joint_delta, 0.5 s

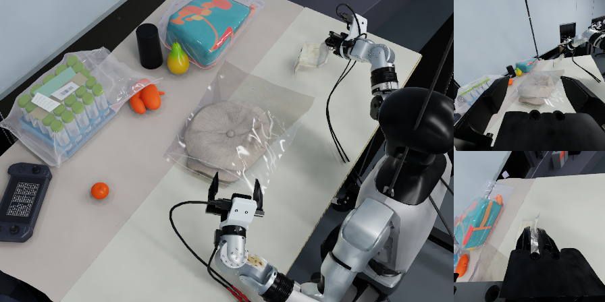R joints -47 -36 -48 28 46 56 -24, 392 -403 104, 75 -37 -55, -66 -55 -52, 10. L joints -6 47 28 -11 -44 7 -63, 275 184 206, 57 -81 10, -77 -58 -26, 81. Camera -74 654 1148, 36 -45 -82, -78 -63 0

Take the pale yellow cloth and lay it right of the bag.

R572421440632523499607490 L500500500500500499500501
